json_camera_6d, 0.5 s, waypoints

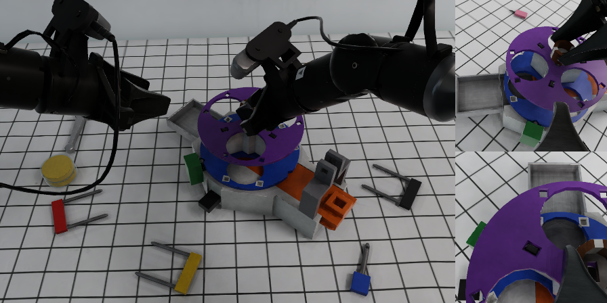R 34 -65 604, -53 10 84, 64 -61 47, 32. L -92 -67 488, 72 0 69, 60 49 -63, 43. Camera 581, -2 -63 -77
{"right": {"position": [0.034, -0.065, 0.604], "rotation": [-0.556, -0.789, -0.260, 0.639, -0.606, 0.474], "gripper": 0.032}, "left": {"position": [-0.092, -0.067, 0.488], "rotation": [0.341, -0.870, -0.357, 0.600, 0.493, -0.629], "gripper": 0.043}}

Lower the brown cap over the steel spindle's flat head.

{"right": {"position": [0.034, -0.055, 0.615], "rotation": [-0.549, -0.795, -0.257, 0.642, -0.598, 0.480], "gripper": 0.026}, "left": {"position": [-0.092, -0.067, 0.488], "rotation": [0.342, -0.870, -0.356, 0.600, 0.494, -0.629], "gripper": 0.043}}
